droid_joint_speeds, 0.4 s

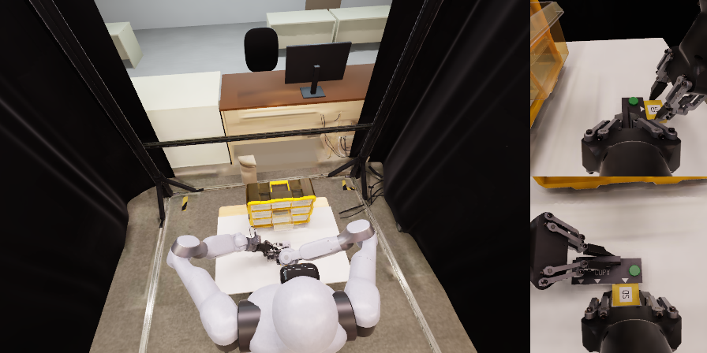R joints 9 63 -84 110 137 11 65, 350 -37 33, 27 0 -96, -3 -100 -1, 48. L joints -15 -53 97 -84 -57 -11 22, 408 -16 47, -2 -77 -64, -100 2 0, 13. Camera -80 74 1383, 63 -3 -78, -9 -100 -3

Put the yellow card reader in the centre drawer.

[-0.02, 0.00, -0.03, 0.09, -0.04, 0.09, 0.04, 0.60, 0.00, 0.00, 0.00, 0.00, 0.00, 0.00, 0.00, 0.98]
